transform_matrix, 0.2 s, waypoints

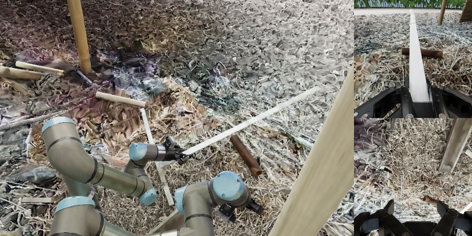R 373 -259 413, 50 -1 -86, 0 100 -1, 88. L 540 136 203, 79 -30 -53, -34 -94 1, 33. Camera -211 -458 1352, 54 48 -69, 66 -75 0
right matrix: -0.863 -0.005 0.505 0.373 -0.010 1.000 -0.007 -0.259 -0.505 -0.011 -0.863 0.413; gripper: 0.088
left matrix: 0.500 -0.344 0.794 0.540 -0.177 -0.939 -0.296 0.136 0.848 0.007 -0.530 0.203; gripper: 0.033

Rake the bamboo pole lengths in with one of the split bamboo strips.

left matrix: 0.564 -0.098 0.820 0.645 -0.050 -0.995 -0.085 0.211 0.824 0.007 -0.566 0.183; gripper: 0.000
